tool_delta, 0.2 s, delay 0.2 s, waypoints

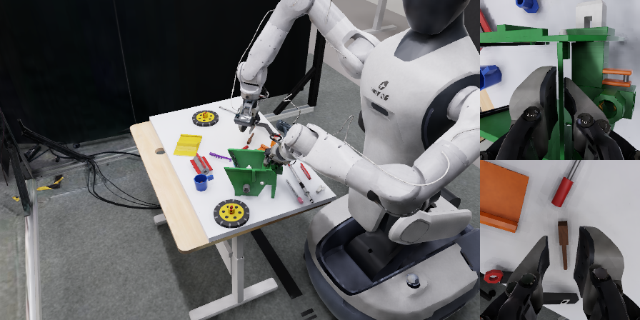R 31 892 1288, -7 98 -17, -93 -1 36, 21. L 102 850 1041, -37 76 54, 87 48 -8, 4. Camera 971, 0 63 78, 100 0 0

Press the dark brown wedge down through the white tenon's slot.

R481503515501485496501 L500500500500500500496
